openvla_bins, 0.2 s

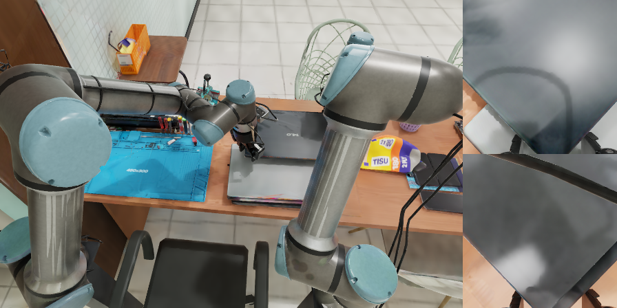R 389 -152 1142, -6 66 74, -66 -58 47, 55. L 59 -2 1020, 11 53 84, 67 59 -46, 55. Camera 887, 0 -62 -79

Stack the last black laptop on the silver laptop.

125 134 123 128 128 128 104 125 134 123 128 128 128 105
